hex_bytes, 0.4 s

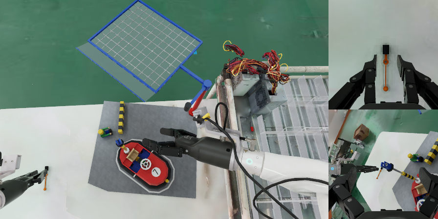R -17 587 132, -87 38 31, 48 73 49, 98. L -472 867 37, 0 93 36, 99 -4 11, 34. Camera 918, 4 94 34, 100 -4 0

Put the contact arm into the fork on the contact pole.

80080080080080080003F82A7F99AE8187DD7FCBE4
